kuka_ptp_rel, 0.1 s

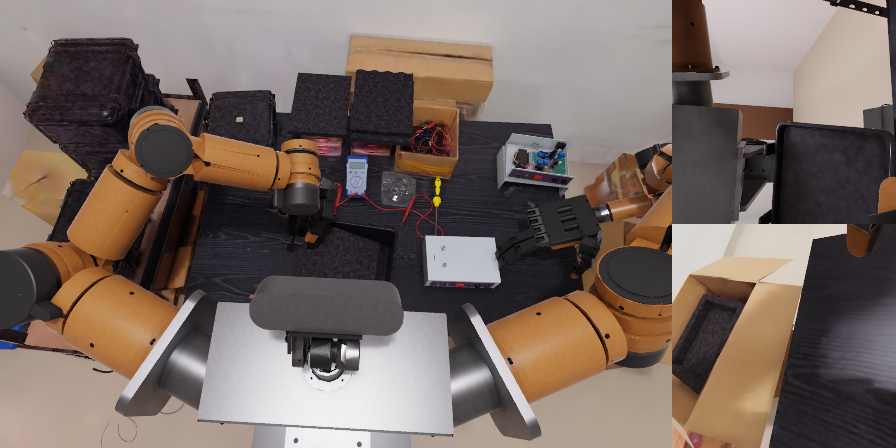R joints -25 23 110 48 -142 -97 30, 272 -598 115, -42 -34 -84, -48 -71 52, 150, tips -94 -46 167, -184 -206 115, -158 -228 112, -37 -90 44, -18 -109 36. L joints -31 98 41 -71 -129 66 -74, 280 104 193, -95 -3 -30, 19 70 -69, 75, tips -95 69 153, -121 147 153, -96 166 151, -37 90 42, -18 109 35. Camera -141 -19 1194, 42 3 -91, 5 -100 -1

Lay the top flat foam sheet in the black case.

L: PTP_REL {A1 0.51, A2 0.25, A3 -0.28, A4 0.59, A5 0.12, A6 -0.37, A7 -0.09}
L: GRIP(74.6)
